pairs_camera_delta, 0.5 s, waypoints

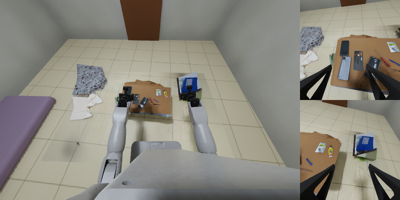R 354 -64 828, 8 -42 90, 99 -10 -13, 89. L -224 -53 846, -6 -39 92, 99 6 9, 89. Base. Camera 958, 0 -47 -89

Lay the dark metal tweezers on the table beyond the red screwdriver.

R: position x=+0 y=+0 z=+0 rotation rx=+0.0 ry=+0.0 rz=+0.0 | L: position x=+0 y=+0 z=+0 rotation rx=+0.0 ry=-0.1 rz=+0.1 | base forward=+24 left=+3 turn_left=+0.1
